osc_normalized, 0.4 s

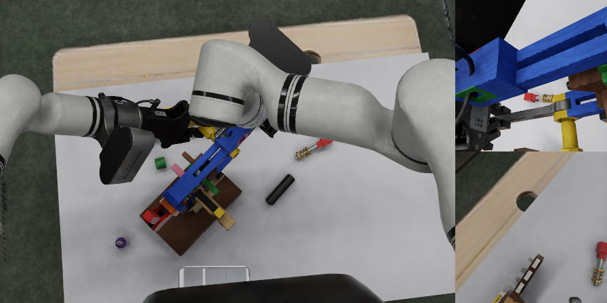R 362 -68 191, 16 -22 -96, -77 -64 2, 10. L 358 37 173, 2 -72 -69, -49 59 -64, 20. Camera 147 14 1018, 19 -2 -98, -11 -99 0

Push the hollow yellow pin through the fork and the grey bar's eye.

[-0.004, 0.002, -0.002, 0.000, 0.000, 0.000, 1.00, -0.016, -0.009, -0.003, -0.014, 0.017, -0.011, 1.00]
